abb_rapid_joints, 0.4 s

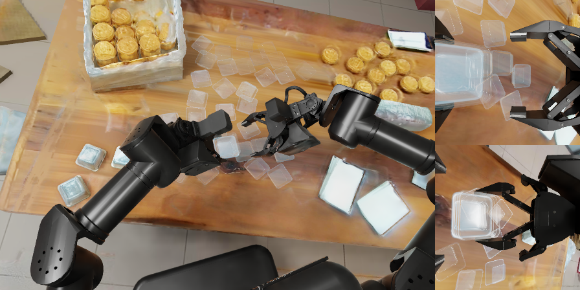R joints -75 -73 86 -110 -53 25 47, 443 -195 153, 12 70 -71, 98 -17 0, 87. L joints -68 19 -76 -87 37 41 -50, 457 -123 119, -12 -70 -71, -99 17 0, 66. Camera 204 145 990, 28 -28 -92, -39 -91 16
T_ROB_R: MoveAbsJ [-75.1,-72.5,85.8,-110.4,-52.6,25.0,46.9], vmax, fine, tool0;
T_ROB_R: g_MoveTo 86.9;
T_ROB_L: MoveAbsJ [-68.0,19.3,-76.0,-87.0,37.2,40.7,-49.6], vmax, fine, tool0;
T_ROB_L: g_MoveTo 66.3;

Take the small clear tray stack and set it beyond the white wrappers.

T_ROB_R: MoveAbsJ [-73.3,-68.8,86.5,-109.6,-52.6,25.2,43.1], vmax, fine, tool0;
T_ROB_L: g_MoveTo 63.4;
